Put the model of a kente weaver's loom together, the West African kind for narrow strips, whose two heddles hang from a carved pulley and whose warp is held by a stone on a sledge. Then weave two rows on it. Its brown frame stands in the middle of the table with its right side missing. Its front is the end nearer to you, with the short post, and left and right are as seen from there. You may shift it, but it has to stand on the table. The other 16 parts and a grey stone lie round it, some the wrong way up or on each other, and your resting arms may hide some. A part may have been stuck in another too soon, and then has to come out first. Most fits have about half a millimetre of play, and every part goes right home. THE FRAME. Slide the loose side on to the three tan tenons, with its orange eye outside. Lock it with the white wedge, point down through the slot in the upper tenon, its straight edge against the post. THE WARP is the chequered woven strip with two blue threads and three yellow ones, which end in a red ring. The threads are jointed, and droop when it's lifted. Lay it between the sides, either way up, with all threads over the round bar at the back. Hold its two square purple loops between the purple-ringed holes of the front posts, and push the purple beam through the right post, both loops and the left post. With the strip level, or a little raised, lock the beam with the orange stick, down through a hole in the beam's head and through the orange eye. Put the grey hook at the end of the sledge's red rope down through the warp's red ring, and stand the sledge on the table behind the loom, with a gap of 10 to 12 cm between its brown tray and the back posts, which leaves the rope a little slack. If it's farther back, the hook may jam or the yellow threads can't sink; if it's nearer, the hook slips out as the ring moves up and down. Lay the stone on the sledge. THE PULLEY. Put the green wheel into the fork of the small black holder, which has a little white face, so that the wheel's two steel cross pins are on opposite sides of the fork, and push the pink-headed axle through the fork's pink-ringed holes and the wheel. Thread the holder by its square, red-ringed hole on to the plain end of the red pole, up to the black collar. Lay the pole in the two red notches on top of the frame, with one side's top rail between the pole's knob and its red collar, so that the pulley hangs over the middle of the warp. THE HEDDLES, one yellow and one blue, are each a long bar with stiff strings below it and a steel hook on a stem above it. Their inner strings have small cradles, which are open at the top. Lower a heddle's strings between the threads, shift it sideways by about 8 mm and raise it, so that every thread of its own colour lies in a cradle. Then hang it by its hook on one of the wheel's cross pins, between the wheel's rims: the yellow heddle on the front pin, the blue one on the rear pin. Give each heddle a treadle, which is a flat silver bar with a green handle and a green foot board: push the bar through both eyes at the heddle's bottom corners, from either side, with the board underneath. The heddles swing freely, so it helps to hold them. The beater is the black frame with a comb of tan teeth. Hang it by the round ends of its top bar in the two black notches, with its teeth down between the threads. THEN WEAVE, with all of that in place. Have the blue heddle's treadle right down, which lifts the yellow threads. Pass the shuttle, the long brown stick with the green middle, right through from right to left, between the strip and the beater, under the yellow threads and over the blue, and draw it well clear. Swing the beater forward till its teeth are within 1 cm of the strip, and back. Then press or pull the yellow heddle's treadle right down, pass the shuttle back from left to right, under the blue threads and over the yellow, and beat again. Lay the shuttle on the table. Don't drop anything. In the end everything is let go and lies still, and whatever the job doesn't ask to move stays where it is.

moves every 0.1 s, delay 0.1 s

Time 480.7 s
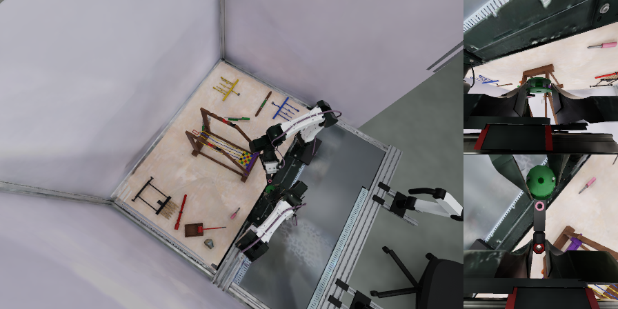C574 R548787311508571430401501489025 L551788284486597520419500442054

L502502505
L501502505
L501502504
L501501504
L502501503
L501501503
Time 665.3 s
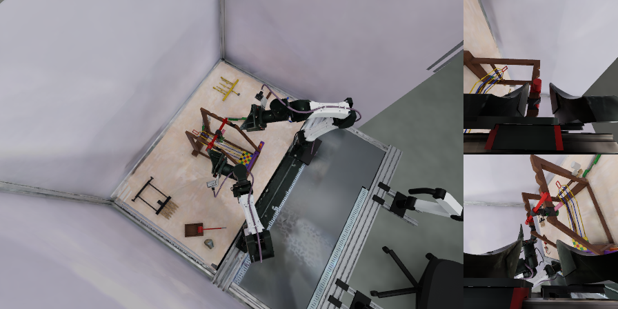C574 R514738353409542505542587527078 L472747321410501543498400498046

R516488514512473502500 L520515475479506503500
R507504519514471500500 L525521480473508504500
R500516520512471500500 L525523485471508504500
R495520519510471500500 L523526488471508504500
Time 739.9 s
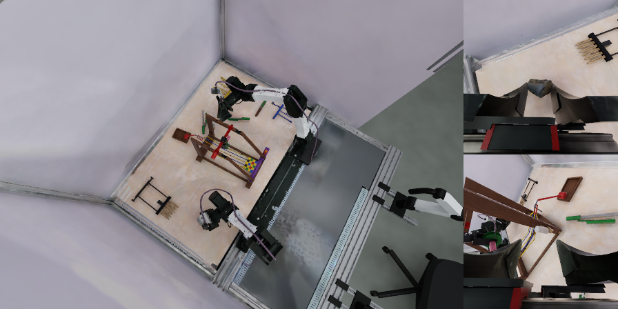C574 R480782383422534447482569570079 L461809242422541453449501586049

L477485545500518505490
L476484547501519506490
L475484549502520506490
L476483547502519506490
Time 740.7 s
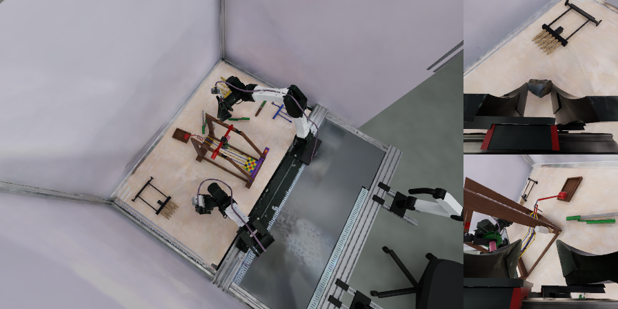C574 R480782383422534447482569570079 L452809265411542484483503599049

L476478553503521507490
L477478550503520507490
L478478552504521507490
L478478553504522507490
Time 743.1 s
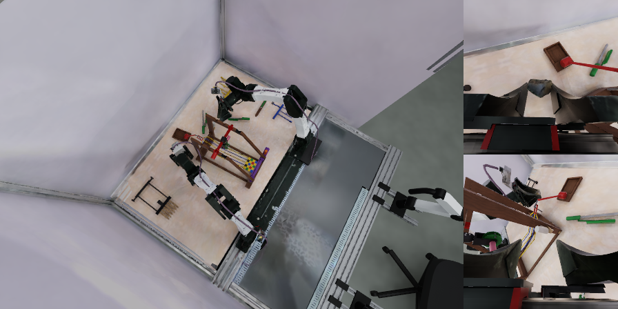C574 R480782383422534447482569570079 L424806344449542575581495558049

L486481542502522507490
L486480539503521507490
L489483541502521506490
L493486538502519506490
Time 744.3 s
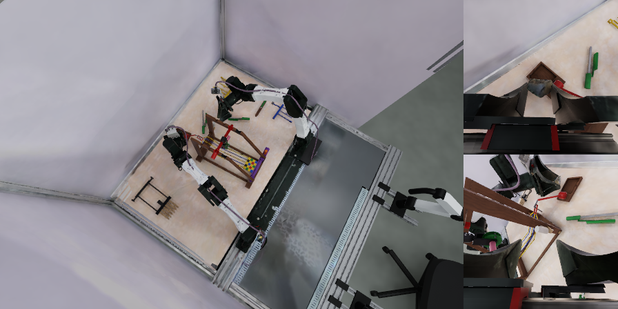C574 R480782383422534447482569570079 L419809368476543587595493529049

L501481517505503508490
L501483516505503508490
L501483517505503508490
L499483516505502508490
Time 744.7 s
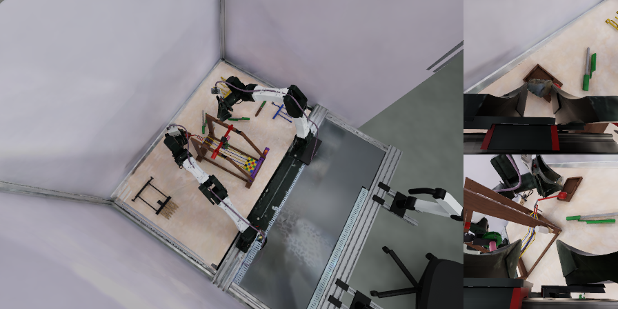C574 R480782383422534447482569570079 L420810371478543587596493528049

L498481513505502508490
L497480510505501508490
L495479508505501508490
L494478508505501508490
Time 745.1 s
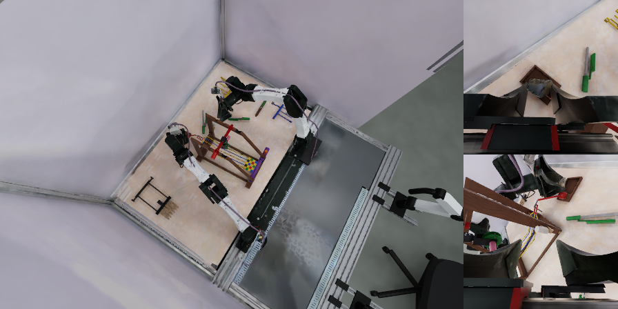C574 R480782383422534447482569570079 L421811373479543588596493527049

L495478508505501508490
L495478508505501508490
L495478508505501508490
L495478508505501508490
L494478508505501508490
L494478508505501508490
L494478508505501508490
L495479508505501508490
L495479508505501508490
L495480507505501508490
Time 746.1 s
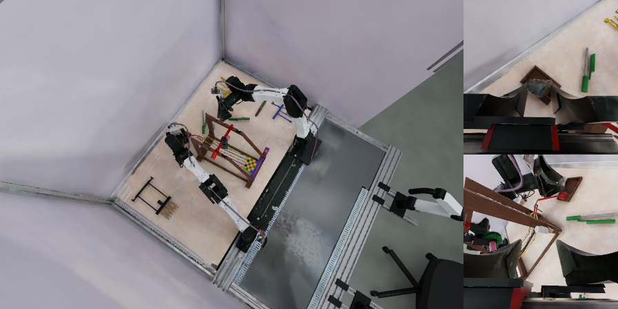C574 R480782383422534447482569570079 L421810373478543588596494527049

L495481507505501507490
L495481507505501507490
L495481507505501507490
L495481507505501507490
L495481507505501507490
L496482507505501507490
L497484506504500506490
L498488504503500504490
L499491502502500502490
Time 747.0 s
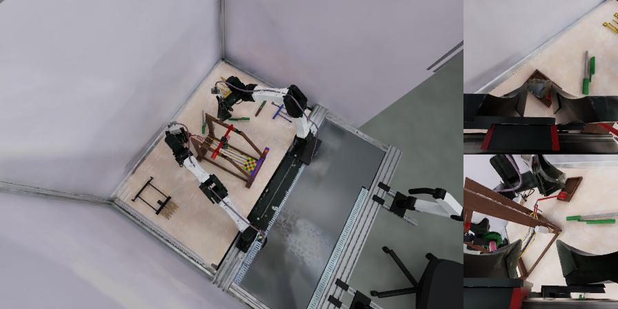C574 R480782383422534447482569570079 L420808374477539589596497526049

L499492501
L499493501
L499493501
L499493501
L500493501
L499493501
L499494501
L500494501
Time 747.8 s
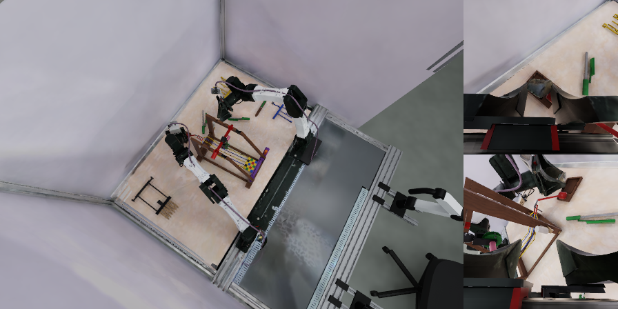C574 R480782383422534447482569570079 L420807375477539589597498526049

L500495500
L500495500
L500496500
L500496500
L500496500
L500496500
L500496500
L500496500
L500496500
L500497500
L500497500
L501497500
L500497500
L500497500
L500497500
L501497500
L500497500
L500497500
L500497500
L501497500
L500497500
L500497500
L499502501503499496490
L497506503505498491490
L496511505508497486490
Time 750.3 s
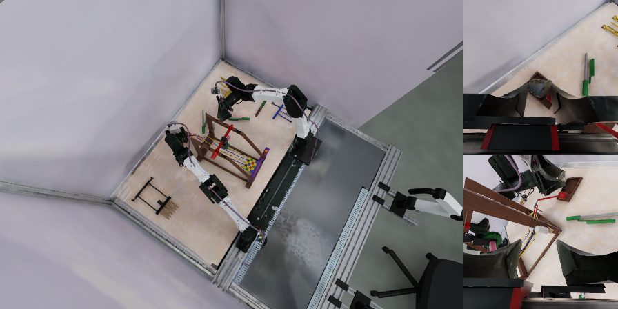C574 R480782383422534447482569570079 L420806375476537590596498526049

L496517506509496482490
L498523505508497481490
L497524502507497482490
L497517499505498486490
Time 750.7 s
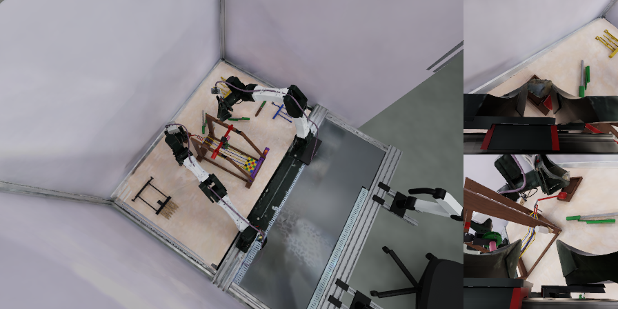C574 R480782383422534447482569570079 L420809378478533592595485528049

L496511498505498490490
L496508498504499492490
L496507499503499494490
L497514498502500494490
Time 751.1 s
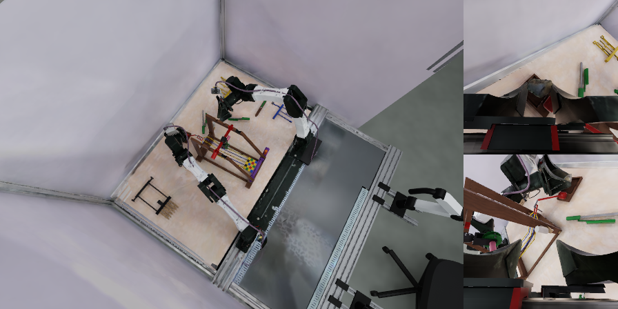C574 R480782383422534447482569570079 L419811379478531592593478530049

L498518497501500495490
L498516496501500495490
L497513496500499496490
L498512495500500496490
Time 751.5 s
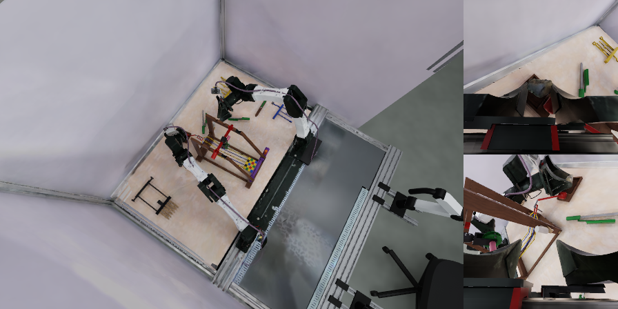C574 R480782383422534447482569570079 L419812379478530593593476529049

L498513495499500496490
L498513495499500495490
L498514495499499495490
L498514495499499495490
L498513495499500495490
L498513495499500495490
L498513495499500496490
L498513495499499496490
L498512495499499496490
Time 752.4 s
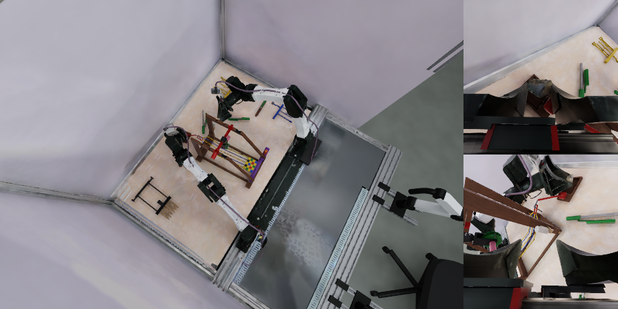C574 R480782383422534447482569570079 L419812379478530593593476529049

L498512495499500496490
L498512495499500496490
L498512495499499496490
L498512495499499496490
L498512495499499496490
L498512495499500496490
L498512495499500496490
L498512495499500496490
L498512495499500496490
L499511495499500496490
L499510496500500496490
L500506498
L501504499
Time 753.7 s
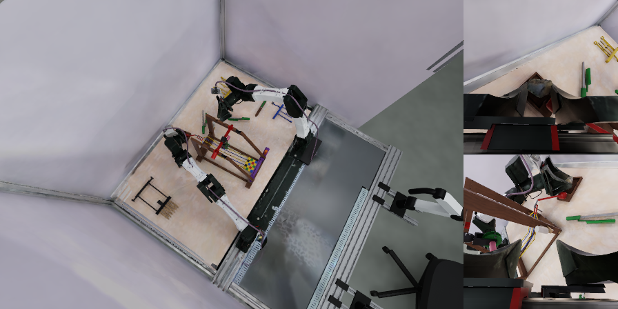C574 R480782383422534447482569570079 L418815378479531593592474530049

L502503500
L502503500
L502504501
L503506501
L503507502
L504508502
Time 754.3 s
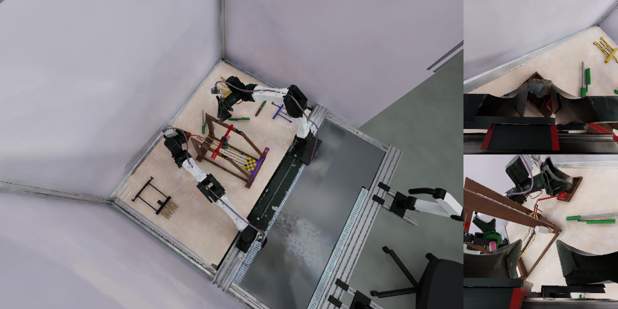C574 R480782383422534447482569570079 L418815378479531593592473530049

L504507502
L504505502
L503505502
L504505502
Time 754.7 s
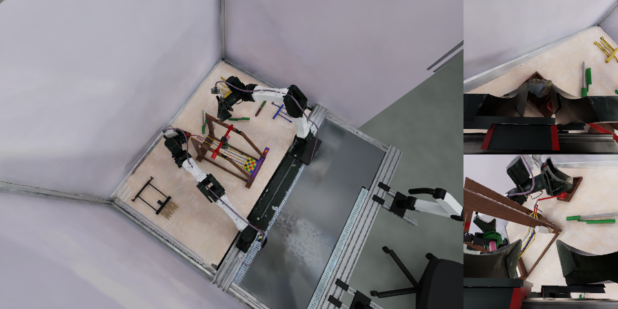C574 R480782383422534447482569570079 L418815378479530593592473530049

L504505502
L504504501
L504504501
L504504501
L504505501
L504505501
L504505501
L504505501
L504505501
L503505501
L503505500
L503505501
L503505501
L503505501
L503504501
L503504500
L502504500
L502504500
L502504500
L502504500
L502504500
L502504500499500500514
L502504500499500500508
L501504499499500500508
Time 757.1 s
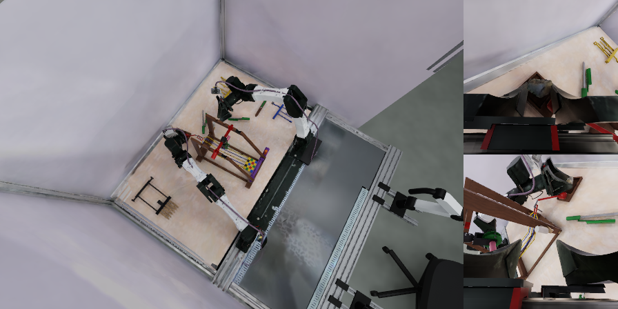C574 R480782383422534447482569570079 L418815378479530593592473530053

L501505499
L501505499
L501505498
L501505498
L501505499
L501505499
L501505499
L501505499
L501505499
L501505498
L501505498
L501505499
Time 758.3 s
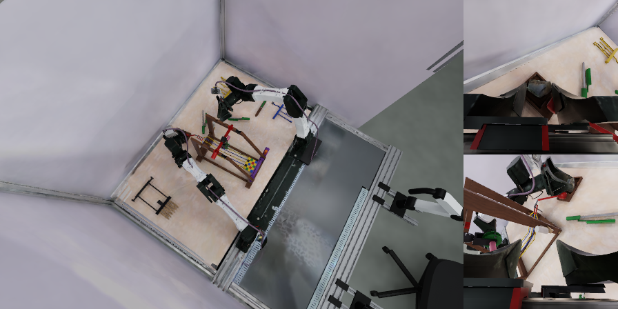C574 R480782383422534447482569570079 L418815378479530593592473529057

L501504499
L501504499
L501504499
L501504499
L501504499
L501504499
L501504499
L501504499
L501504499
L501504499
L501504499
L501504499
L501504499
L501504499
L501504499
L501504499
L501504499
L500504499
L501504499
L501504499
L501504499
R506506513504504497460 L500493495
R512512525508507494460 L500484492
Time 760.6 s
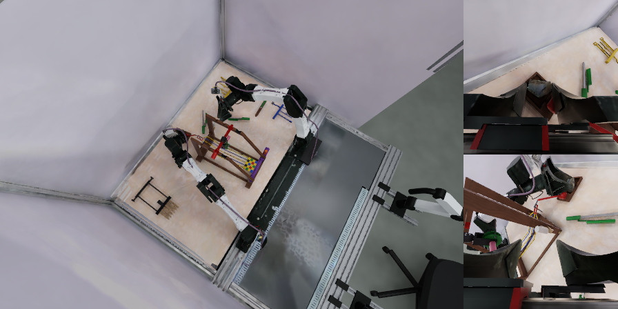C574 R480782383422534447482569570079 L418815378479530593592473530057

R515515530510509493469 L499479491
R519517537512511491500 L497472485
R520516539514512491500 L493466481
R520513534513510492500 L493462481
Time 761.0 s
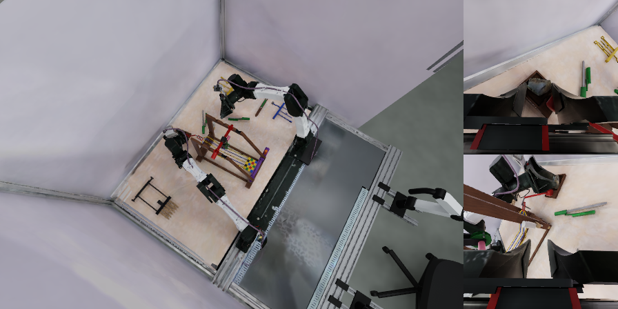C574 R483786391421541454491565575037 L419815377479532592591473531057

R521513536514511491500 L490456476502501502500
R522513535514511491500 L488451472504501504500
R522514533514510491500 L488447471505501506500
R520512529512509492500 L489443474506502508500
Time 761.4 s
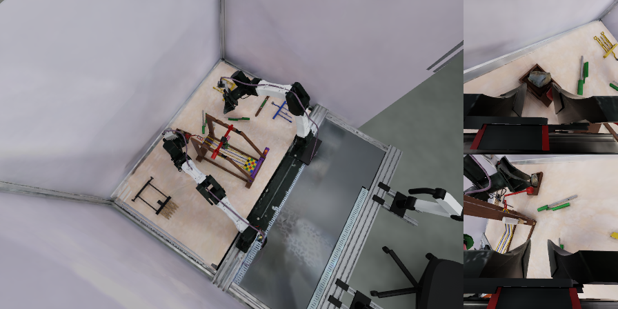C574 R488792402421553470505556583037 L419814370480537591590471532057

R518510524511507493500 L492439482508503510500
R515507520509506494500 L497437488509504511500
R513505516508505495500 L498436493510504512500
R512502513507504496500 L496437495511504512500
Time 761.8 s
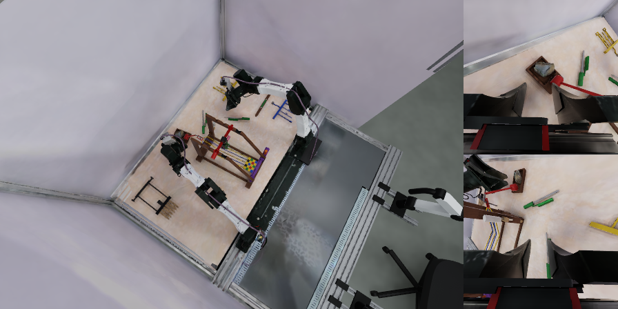C574 R492796409423560480514548587037 L419812362480540590590472533057

R511501511506504497500 L493438496511503512500
R511501510505504497500 L492440496511503512500
R510500510505504497500 L492440496511503512500
R509499511505503498500 L492440496511503512500
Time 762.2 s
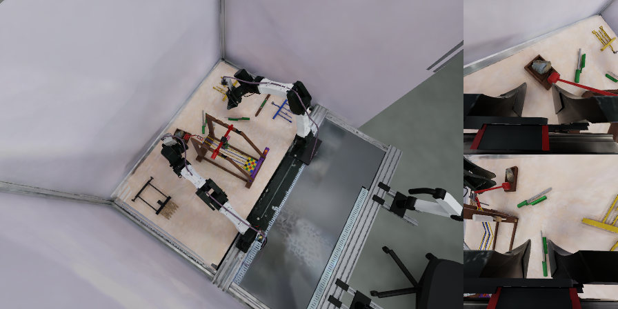C574 R493798412424563484518544588037 L421809360481539590591473531057

R508498509505503498500 L491440497511503512500
R508497507504502498500 L491442499511502511500
R507497504503502499500 L490445501511502511500
R506496503 L491447502511502510500
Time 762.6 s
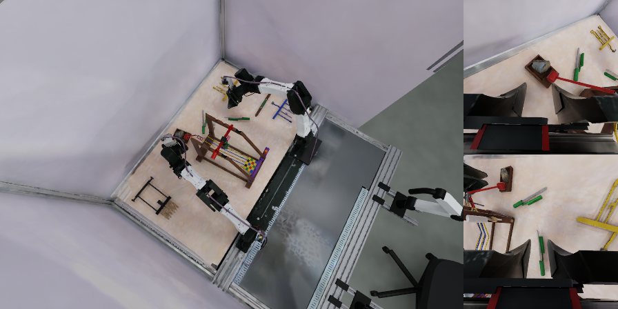C574 R494798414424564487520542589037 L421807359481539590592475530057

R506496502 L491448502511502510500
R505495503 L491449502510502509500
R505495503 L491449502510502509500
R504494503 L491448502510502509500
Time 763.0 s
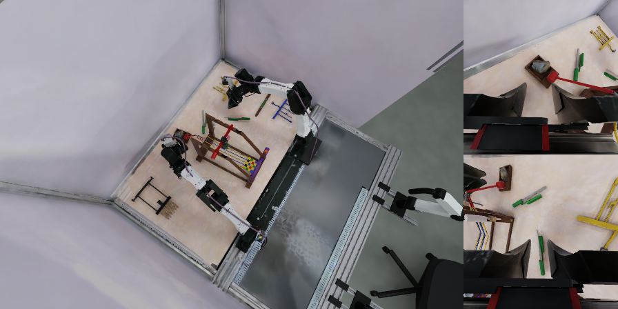C574 R495799414425565487521542588037 L421807359481538590592475530057

R504494503 L491449502510502509500
R504494503 L491449502510502509500
R504494503 L490448502510502509500
R504494503 L490449502510501509500
R504494503 L490449502510501509500
R504494503 L490449502510501509500
R504494503 L490449502510501509500
R504495502 L490449502510501509500
R503497501 L491451502510501509500
R502500500 L493460502508501507500
R501503500 L496476502505501505500
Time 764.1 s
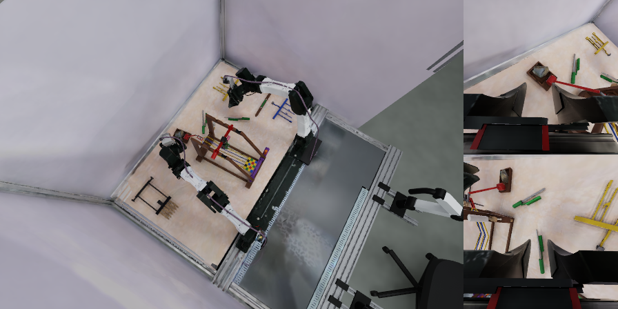C574 R495797415424564489521540589037 L419798359479532593593478528057

R501503499 L499494502
R501503499 L500502502
R501502499 L500503502
L500503502
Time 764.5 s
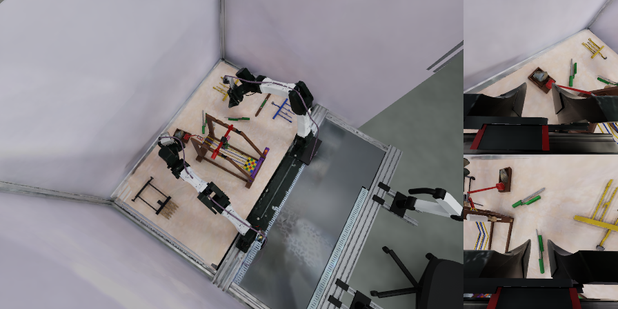C574 R496797415424565490522540589037 L419793359479528594594480527057

L500503502
L500503502
L500502502
R505506510503502497500 L505492492500502503482
R510510520506505495500 L511482483501503506482
R515514529509508493500 L516473474501503508487
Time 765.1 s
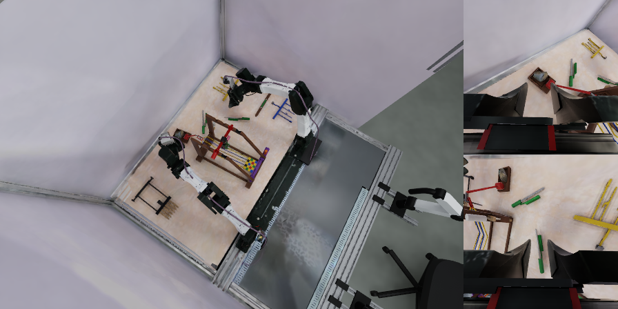C574 R496797416425565491523539589037 L419794358479528594595481526045

R513513525507507494500 L512469477502503508500
R513516526508508493500 L510463478503503510500
R513517527509508493500 L512466477503503511500
R515519531510509492500 L517475471500504509500
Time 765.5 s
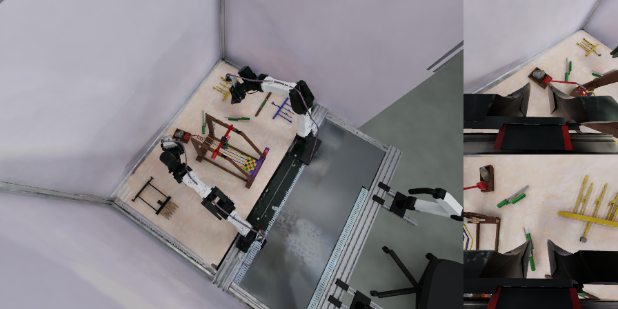C574 R500800423428570502531530590037 L423783352480524595596488524039

R511517526508507494500 L514483477500503507500
R511517529509508494500 L512478477500503508500
R510519531510508494500 L514479476500503508500
R512522534511509492500 L518479471499504508500
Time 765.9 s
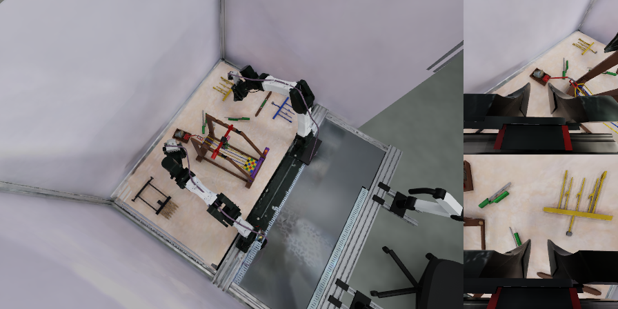C574 R504802430433573511539522590037 L427774345480521596598496521039

R510521529509508493500 L514483477499503506500
R510524531508508493500 L514481477499503506500
R511528532508509492500 L516485476499503506500
R513531535509510491500 L520489471497504505500
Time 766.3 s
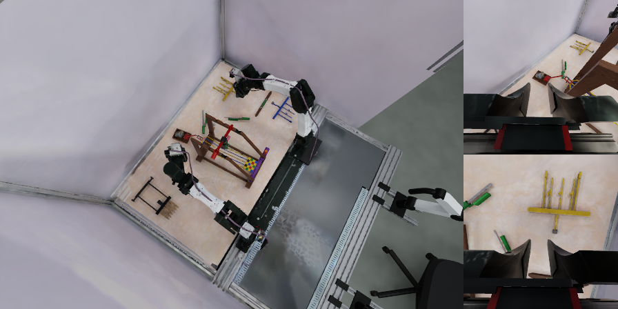C574 R509804438439575525547510588037 L431762337481516597598507518039

R511528529508508493500 L516495476497503503500
R505521520505505495500 L518491479497503503500
R501517512503503497500 L523492480497503503500
R497515508 L528493478496503502500
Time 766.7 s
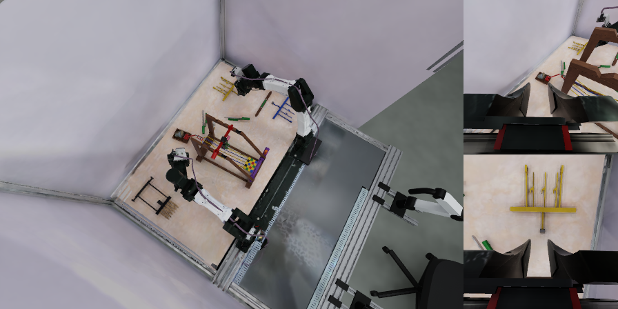C574 R512808445445577534553501585037 L436753330483512598597516515039

R497514506 L521499482496502501500
R496515505 L522496484497502501500
R496515504 L524499486496502501500
R496514504 L530501484495502500500
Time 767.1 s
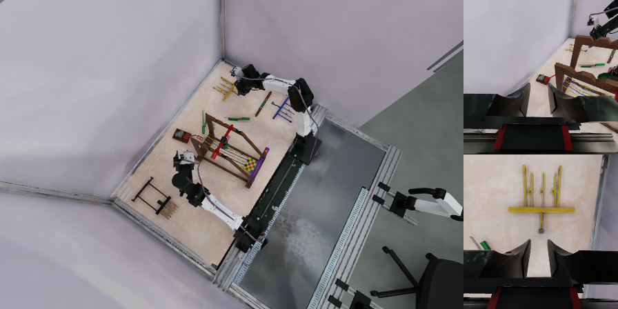C574 R512808445446577535554500584037 L444744325484509598596525513039

R496515504 L524503488495502499500
R496515504 L527500489496502499500
R496515504 L528501491495502499500
R496515504 L533503490494502499500
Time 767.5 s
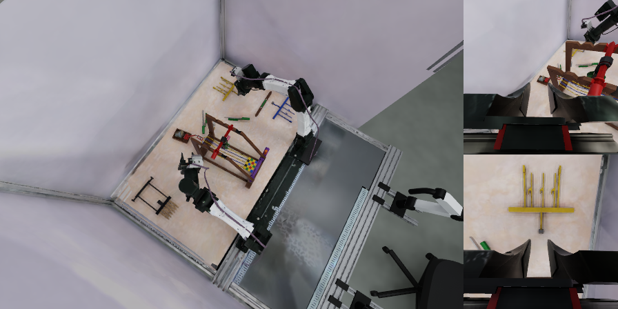C574 R512808445446576535554500584037 L450737320485507599594531512039

R496515504 L527506493495502498500
R497513503 L527504492495501499500
R497506502 L526505492494501498500
R497499502 L529505492494501498500
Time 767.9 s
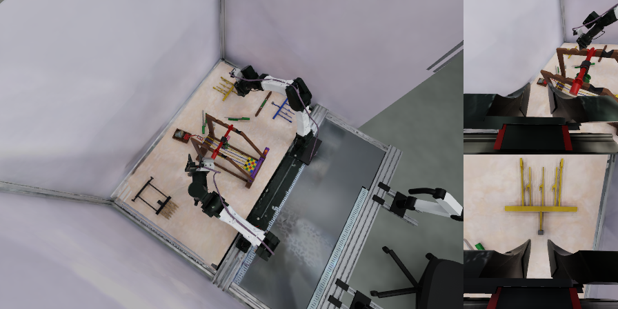C574 R512813446447578534554500584037 L461729316488504599592538509039

R496496502 L522508494494500497500
R497496502 L522504493494500498500
R497496501 L522504493494499499500
R498496501 L526501492494499499500
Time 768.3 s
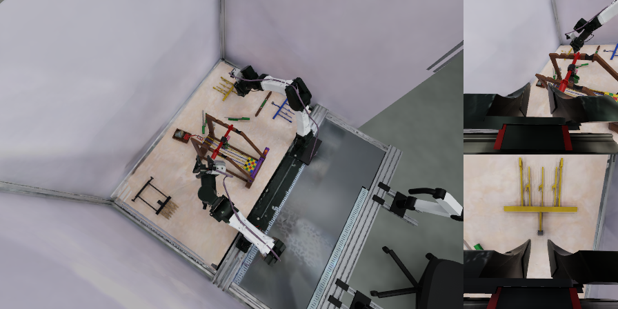C574 R512813446447578534554500584037 L472723313491504600590542506039

R497496501 L520500494495499499500
R497496501 L520495493495499500500
R497496501 L520492493495499501500
R497496501 L523492493495499501500
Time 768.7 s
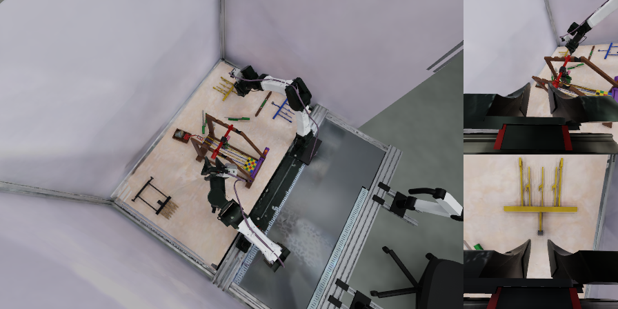C574 R512813446447578534554500584037 L481718310494503600588547504039

R498496501 L518495494495499500500
R498496501 L515497494495498500500
R498496502 L509501497494497499500
R498496501 L507504499494497498500
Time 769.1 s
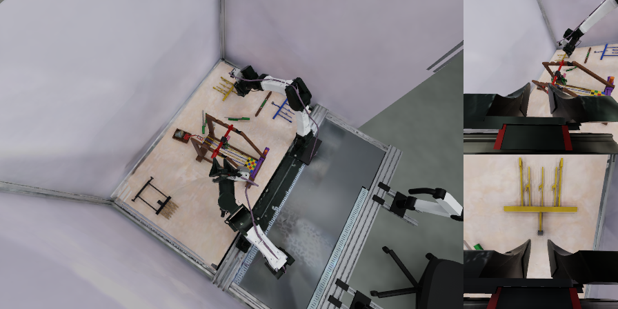C574 R512813446447578534554500584037 L490711306496501600585552503039

R498496501 L505505499494497498500
R498496501 L503505499494497498500
R498496502 L501506501494497498500
R498496502 L500507502495497497500
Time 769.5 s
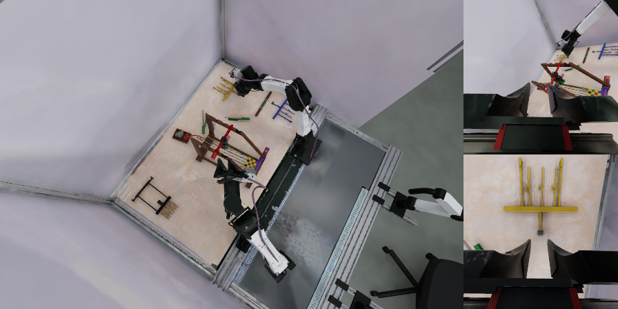C574 R512813446447578534554500584037 L494708305496502600584555502039

R498496502 L499508503495497497500
R498496501 L499508502495498497500
R498496501 L500506502495498498500
R498496501 L498506503495498498500
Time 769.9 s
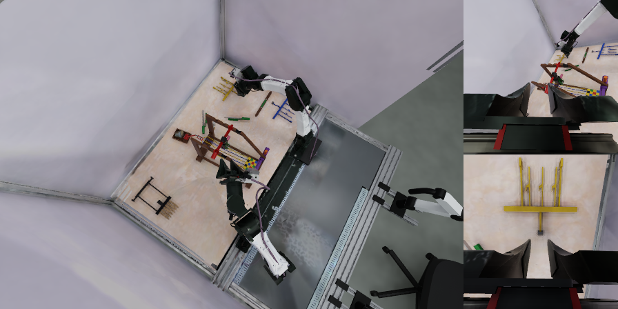C574 R512813446447578534554500584037 L496707304496502600583555502039

R498496502 L497508504495498497500
R498496502 L494510505495497496500
R498496502 L493512506495497496500
R498497501 L493512506495497496500
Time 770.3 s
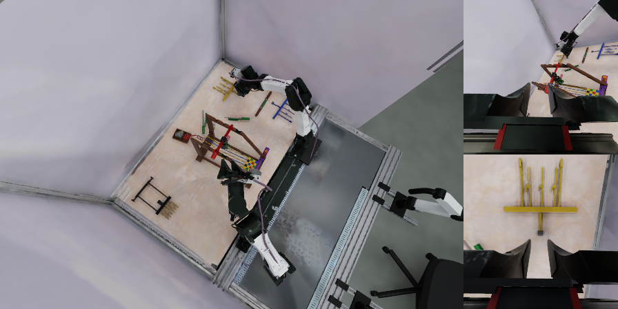C574 R512813446447578535554500584037 L497706303497502600583556502039

R499497501 L493511506495498496500
R499498501 L493511506495498496500
R499498501 L493511506495498496500
R499498501 L493510506496498496500
